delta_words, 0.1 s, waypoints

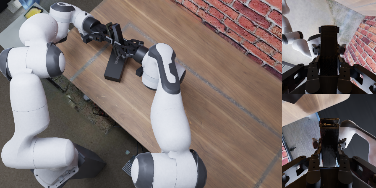R -90 1063 559, -78 22 59, -62 -39 -68, 31. L -127 1071 588, 78 -22 -59, 62 38 68, 35. Camera 1325, 0 96 29, 100 0 0

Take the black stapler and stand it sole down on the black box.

R up 1 near 1 tipaway 0 close 31 L near 1 tipaway 0 close 27
